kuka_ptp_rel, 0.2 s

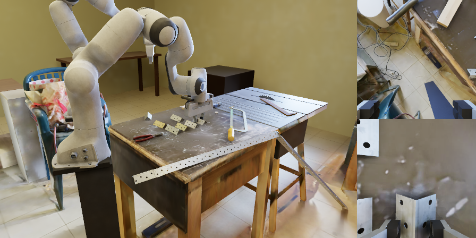R joints -2 46 24 -108 -36 147 -22, 572 -49 17, 2 -3 -100, 92 40 1, 30. L joints -2 -20 15 -147 7 128 68, 404 369 290, 0 0 -100, -28 -96 0, 77. Camera 42 -1251 521, 30 88 -36, 95 -32 0

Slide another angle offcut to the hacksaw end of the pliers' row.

R: PTP_REL {A1 -1.71, A2 -2.84, A3 2.16, A4 -1.32, A5 1.07, A6 -1.93, A7 -0.64}
R: GRIP(28.9)
L: GRIP(77.9)
